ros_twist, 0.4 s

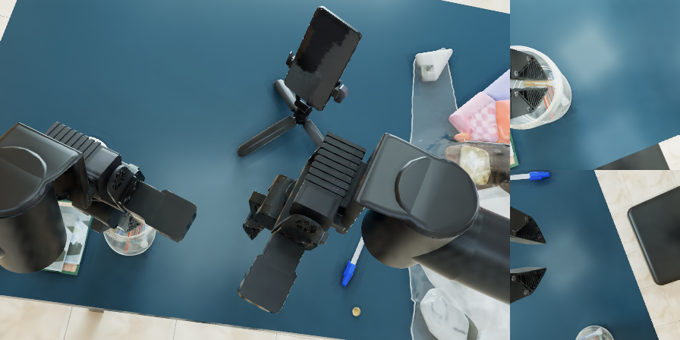R 359 -113 136, 8 6 -99, 35 93 9, 29. L 386 86 57, 11 -16 -98, -93 34 -16, 8. Camera 123 -1 868, 41 -10 -90, 10 -98 16

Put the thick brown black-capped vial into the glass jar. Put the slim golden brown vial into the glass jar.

right_twist: {linear: {x: 0.000, y: 0.000, z: 0.000}, angular: {x: 0.00, y: 0.00, z: 0.00}}
right_gripper: {position: 0.029}
left_twist: {linear: {x: 0.001, y: 0.000, z: 0.000}, angular: {x: -0.01, y: 0.00, z: 0.00}}
left_gripper: {position: 0.022}
